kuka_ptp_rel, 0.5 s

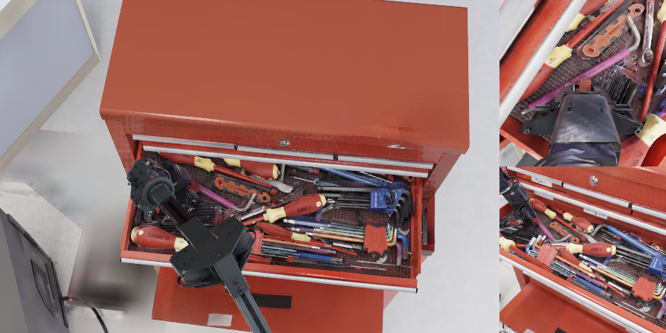R joints 39 41 -4 -27 60 112, 345 198 121, 22 -34 -92, -85 -53 -1, 22. Camera -112 57 1305, 39 2 -92, 6 -100 0

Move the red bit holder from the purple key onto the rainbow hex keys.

PTP_REL {A1 0.01, A2 -2.07, A3 2.44, A4 -3.04, A5 -1.54, A6 9.01}
GRIP(0.0)
